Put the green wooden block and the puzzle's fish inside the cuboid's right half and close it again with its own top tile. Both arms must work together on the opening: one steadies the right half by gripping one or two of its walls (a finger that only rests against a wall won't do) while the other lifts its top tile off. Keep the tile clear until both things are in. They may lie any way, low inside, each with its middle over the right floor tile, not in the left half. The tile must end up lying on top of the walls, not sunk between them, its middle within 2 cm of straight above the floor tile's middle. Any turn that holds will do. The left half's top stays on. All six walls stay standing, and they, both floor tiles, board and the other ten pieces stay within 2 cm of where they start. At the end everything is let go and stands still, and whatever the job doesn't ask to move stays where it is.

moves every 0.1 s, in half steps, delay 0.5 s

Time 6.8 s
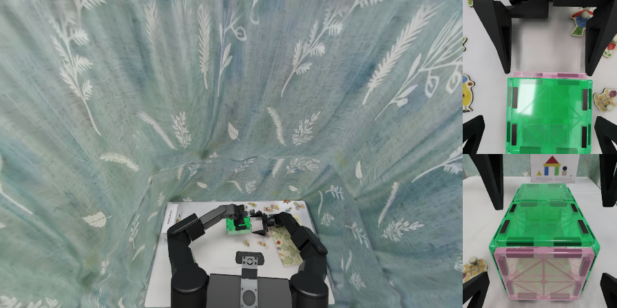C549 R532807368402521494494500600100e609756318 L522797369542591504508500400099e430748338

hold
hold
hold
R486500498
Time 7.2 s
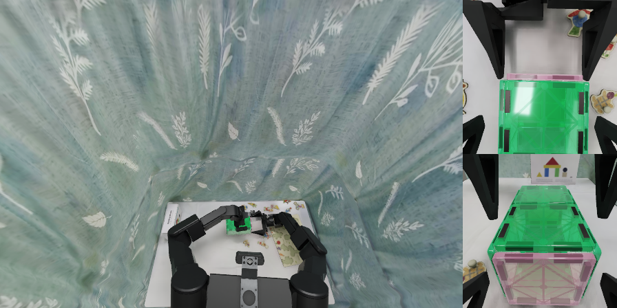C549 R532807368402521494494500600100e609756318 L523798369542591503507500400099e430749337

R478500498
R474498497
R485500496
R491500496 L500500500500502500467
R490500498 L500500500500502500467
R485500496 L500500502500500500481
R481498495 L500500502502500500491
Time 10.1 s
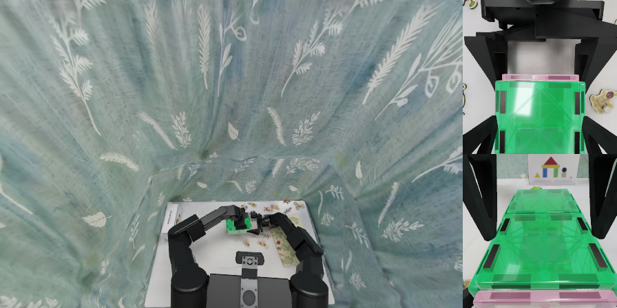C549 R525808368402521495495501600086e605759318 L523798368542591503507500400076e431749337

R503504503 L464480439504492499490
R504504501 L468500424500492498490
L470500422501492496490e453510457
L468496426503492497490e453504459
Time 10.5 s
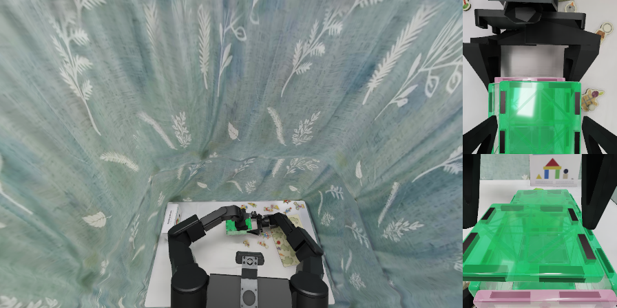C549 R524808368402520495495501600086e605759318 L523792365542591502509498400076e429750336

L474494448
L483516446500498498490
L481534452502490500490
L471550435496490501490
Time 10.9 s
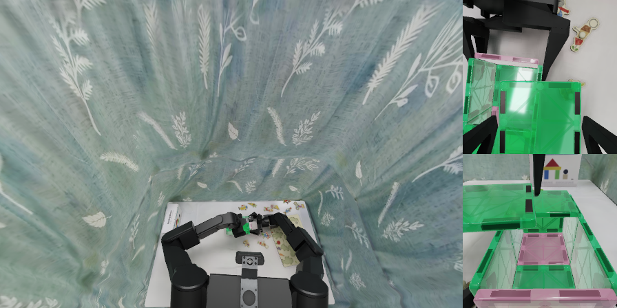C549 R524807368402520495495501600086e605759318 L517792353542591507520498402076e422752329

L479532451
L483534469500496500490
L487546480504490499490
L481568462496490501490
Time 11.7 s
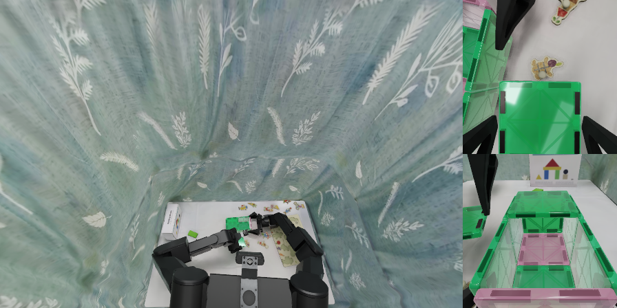C549 R524807368402520495495501600086e605759318 L512803339542589516532502405076e415759315

R512482501 L488528497
R524464502 L490512498
R535442507 L494502500500500502516
R552440507 L494502499500500502516
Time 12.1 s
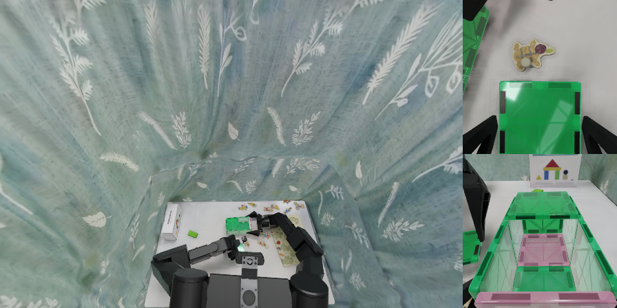C549 R524808368402521495495501600099e605759318 L510815334541590516536500407076e414763310

R556440508 L494502499500500500512
R549440509502506499500 L496502499
R542458513499518496460 L496484499
R540476512498530493460 L495466503
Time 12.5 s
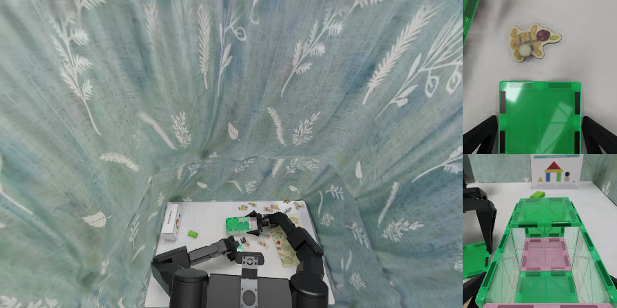C549 R525802367402520493494502600099e608758317 L509818334540590516537500407079e414763309

R537502499492534490460e543508439 L499438504
R534508494490532489470e542504441 L504418507
R532502496493526488486 L506408510505502495500
R522496495494526492500 L508400518507502496500
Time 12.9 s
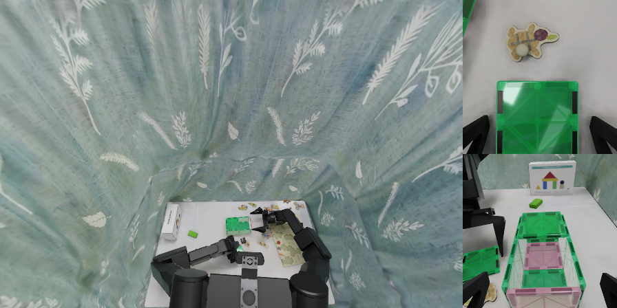C549 R533791371402522500500503600085e615756312 L509819333539591515536500407090e414763309

R517496492495518495500 L505418520508500494500
R522494493496520493500 L506434516508500494500
R529494507492532490500 L500444508
R529494499492532492500 L503454513507502496500
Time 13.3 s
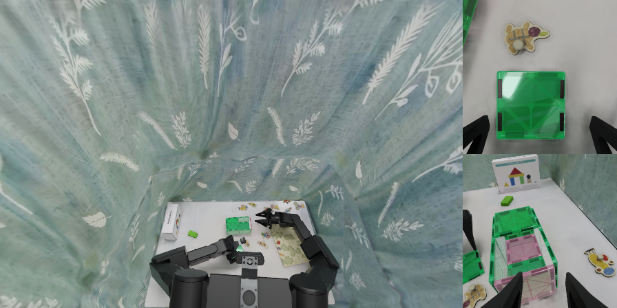C549 R539792373407530522526509596034e621758302 L508809331537592512536497407090e413762309

R526494494492530492500 L504466517507502496500
R525490498492530492500 L498480514e494478523
R527486501494532492500 L500482515e494476525
R528488503494532490500 L499482512506502500500
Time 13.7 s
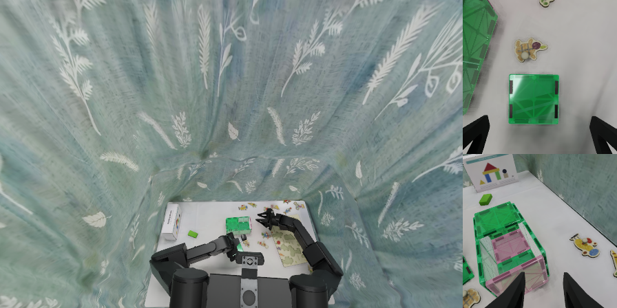C549 R543793375416537539546512588034e623760295 L508799331537592513537498407090e413760311

R524492502494530490500 L501484504
R523490506494530492500 L501488504
R521490507493530494500 L499492506
R522490510495530495500 L499496506e496482517
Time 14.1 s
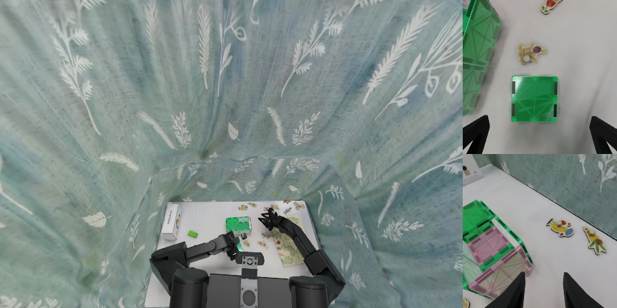C549 R548794377431546555567514573034e624763287 L508797333538591514537499407090e413759313

R529492514493532494500e471526486 Le496484517
R546494520493530494500e477520492
R551494526495526497500
R548498521495520495500
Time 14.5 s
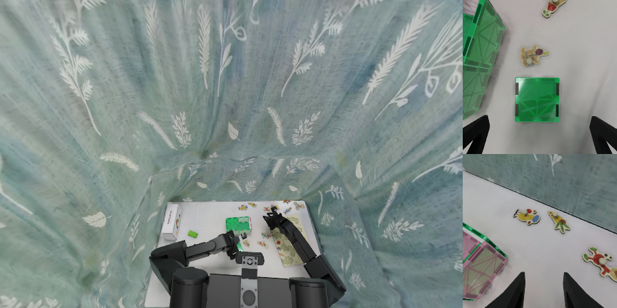C549 R556795379451556566584512553034e622766282 L508795334539591516537500407090e412757315

R551498526497518495500
R564500533496520493500
R576502540496524493500 Le497486512
R553500528497516495500 Le497486514
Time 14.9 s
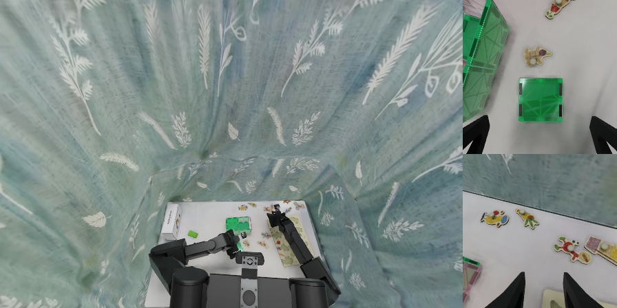C549 R565795383469562572594510533034e619769281 L508795334539591516537501407090e412756317

R552504522495516495500 L499496506
R565506527495520495500 L501498504
R579502537496522493500
R557500527495516495500
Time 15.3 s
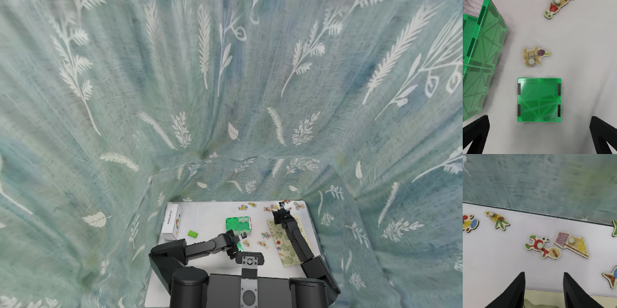C549 R576795388480565573598507520034e619768282 L509795333539591515537499407090e412756317

R552502522497514495500
R553506520495514495500
R556506523495516495500 Le499488512
R550498521497514495500 Le499488512
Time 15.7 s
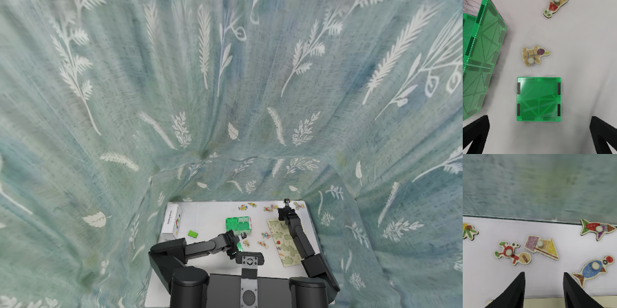C549 R586797392491568573600504509034e619768285 L508795333539591515537500407090e412754318

R541500517497512497500
R527500509499506498500 L497502497
R517506506
R514512503
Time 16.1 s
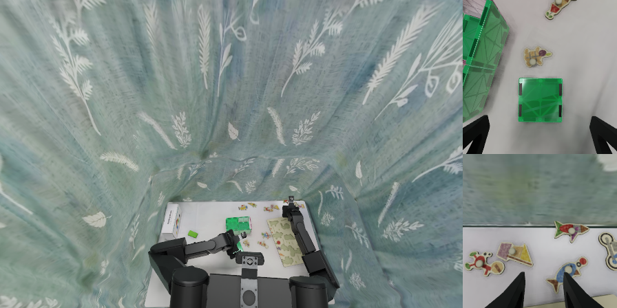C549 R594798396499570571600502500034e619766288 L509795334540591516537500407090e412754319

R514518502498504500500
R512518501
R508520502
R506520501 Le498490510
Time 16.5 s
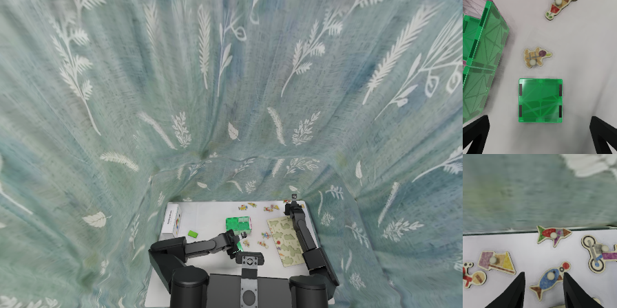C549 R598798398502570571600501496034e619766289 L509795334539591516537501407090e412753320

R502516500 Le498490510
R502510500e488510499 L499496504
R500506500 L500496506
R500504500 L501496504
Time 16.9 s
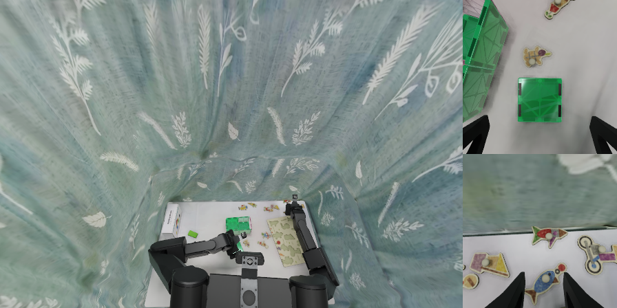C549 R600800398503570571600500495034e619766289 L509795334539591516537500407090e412753320

R503506497 L501496504
R503506497
R503506497
R500506498
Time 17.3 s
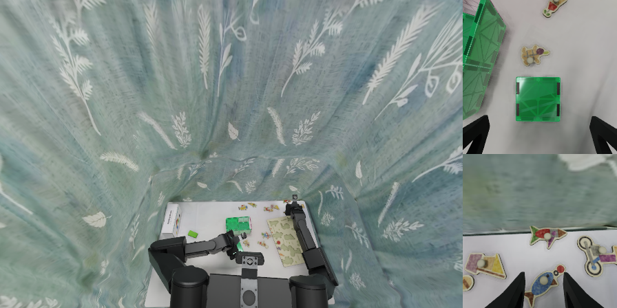C549 R600801399503570572600500495034e619766290 L508795333539591515537500407090e412752321

R500506498
R499504498
hold
hold
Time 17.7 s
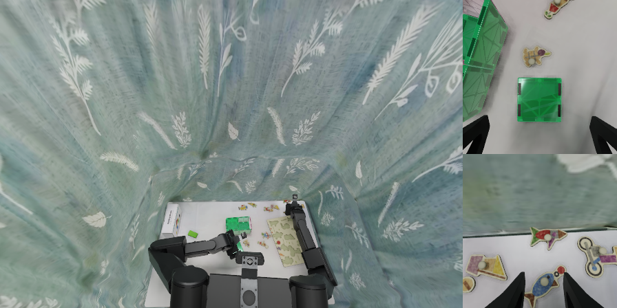C549 R600801399503570571600501495034e618767290 L509795334539591516537500407090e412752321

hold
hold
Le499500498
L500498506501498496500e496506491
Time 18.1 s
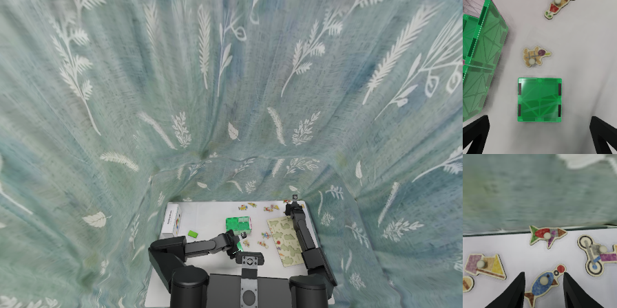C549 R600802399503571571600501494034e618767290 L509795334539591516537500407090e412752321

L500494515500494494500e495514478
L497494520498488491500e494524466
L491502518496482491500e494536451
L485506519496480493500e495542439
L478506529496476491500e495544433
L464510536496472491500e493542424
L453516538496468493500e497544417
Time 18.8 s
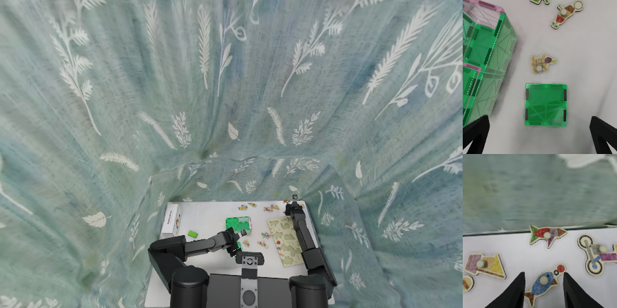C549 R600802399504571571600501494034e618767289 L509791338543588520540501408090e411753318

L442520535495466495500e499544409
L429526529493466496500e500540403
L411532525492464498500e499532399
L396538519492462500500e498526394
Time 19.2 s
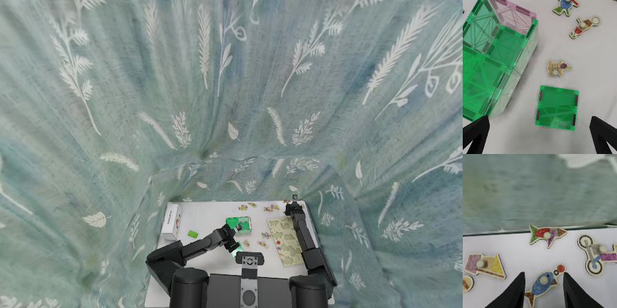C549 R600802399504571571600501494034e618767289 L504789344545585526552498415090e408759307

L387542506491462502500e500520395
L383544497490462506500e504516398
L382544486488464507500e505510402
L388542477490466506500e507506409
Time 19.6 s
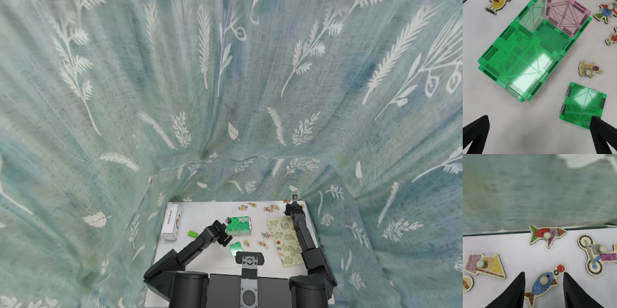C549 R600802399504571571600501494034e618767289 L490790352542584536569496428090e407765290

L392542470490470508500e506500413
L404542463488474507500e507498423
L417536468490478508500e508498438
L438532468490484506500e509498451
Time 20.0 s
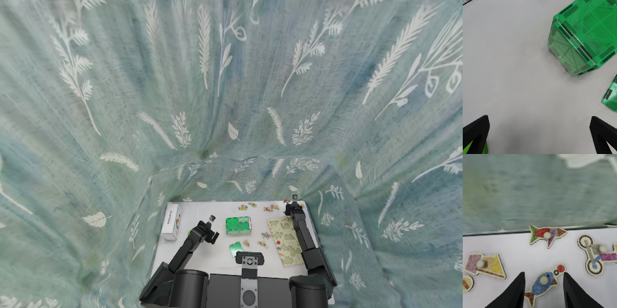C549 R600802399504571571600501494034e618767289 L467793354530586542584497446090e406767272

L461530474491488502500e509500465
L483526479492492500500e507502479
L492524483492496500500
L496524483492498500500
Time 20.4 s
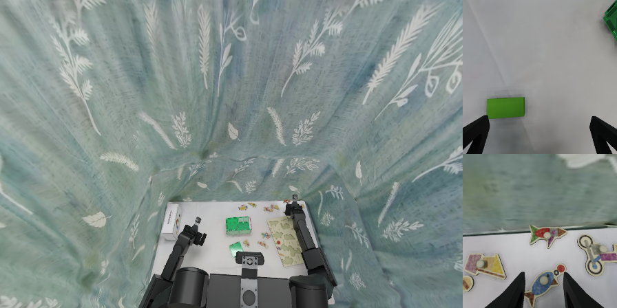C549 R600802399504571571600501494034e618767289 L448796351518588544592501461090e406766260

L496524484494496500500
L496524484494496500500
L496524484492498498500
L497518487494498499500
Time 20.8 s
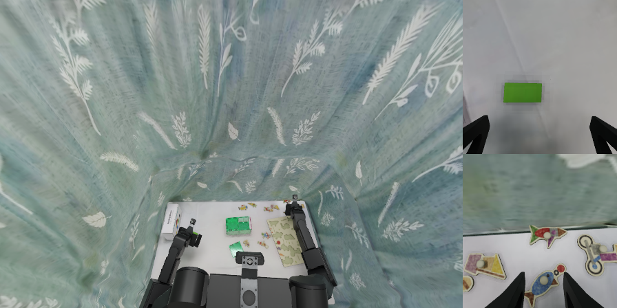C549 R600802399504571571600501494034e618767289 L444797350515588544593502464090e406766256

L496510493
L501504496
hold
hold
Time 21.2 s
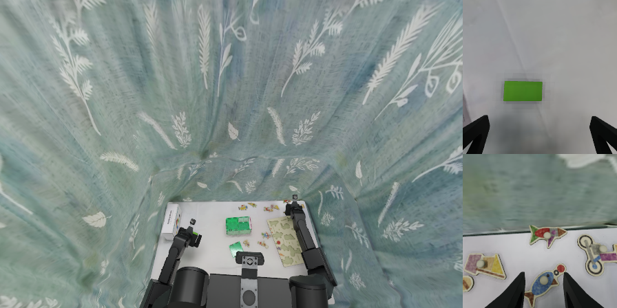C549 R600802399504571571600501494034e618767289 L444799349515589543594501465090e406766256

hold
hold
hold
L494512515500500500488
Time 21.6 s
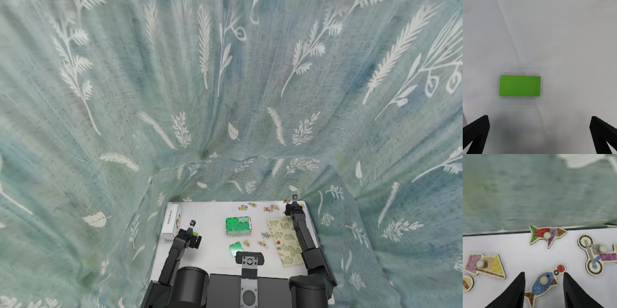C549 R600802399504571571600501494034e618767289 L444800348515590542594500465090e406766255

L490524530500502500488
L484538547500502500494
L482540563
L482528553e489498551
L488534532e492498533
L495540519
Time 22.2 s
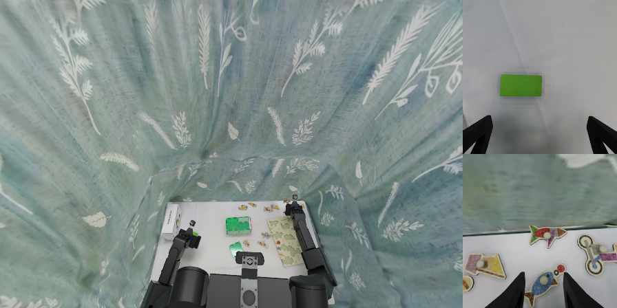C549 R600802399504571571600501494034e618767289 L442803348515590540594500465078e407767256

L492534516
L496520515
L499510518
L501510519
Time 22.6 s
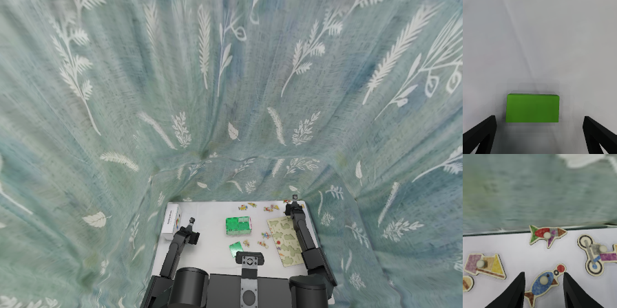C549 R600802399504571571600501494034e618767289 L441812355517590541594498465078e407768261

L504504517
L504500517
L504500516500502500470
L504500516500502500470
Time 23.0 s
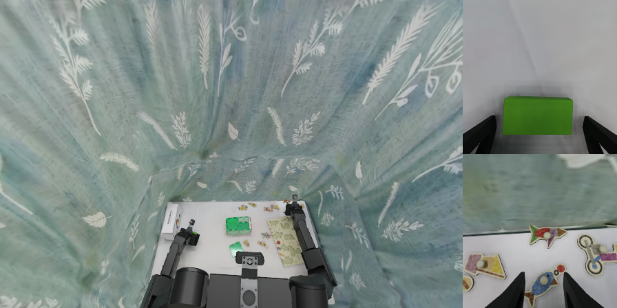C549 R600802399504571571600501494034e618767289 L439819355515590540594500465078e407768262

L500500515502500500483
L500502506500500500492
L503484505500500500492
L506464510500498500492
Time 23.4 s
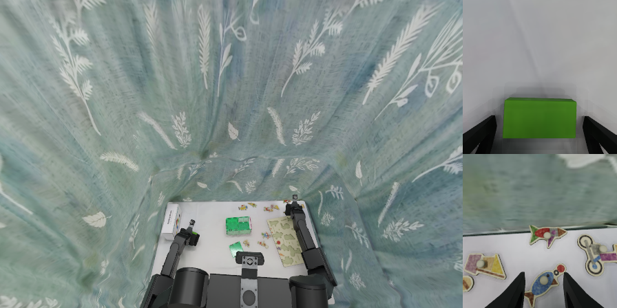C549 R600802399504571571600501494034e618767289 L440819356516590540593500463065e407768262

L525458533502490500490
L546456561507486498490
L552458557512496495490
L547470549509494496490
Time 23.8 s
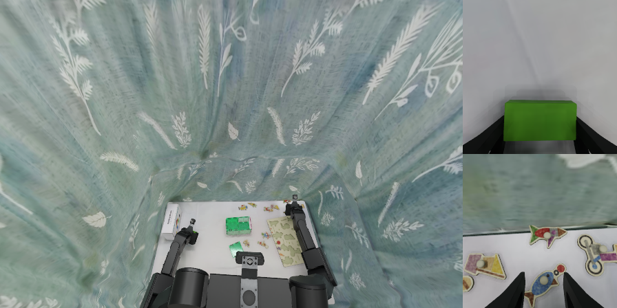C549 R600802399504571571600501494034e618767289 L439819357515590540593501464057e408769264

L539484549504486501490
L559482567507486496490
L564482572507484496490
L550490562502482499490
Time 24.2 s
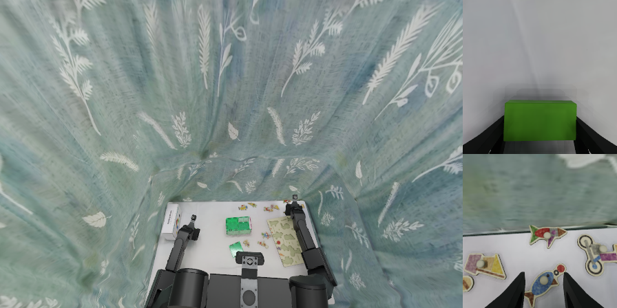C549 R600802399504571571600501494034e618767289 L445815364513590541596499472057e413773270

L552492561501484496490
L552492563503484497490
L550494564502482499490
L537496542500490498490e531500547
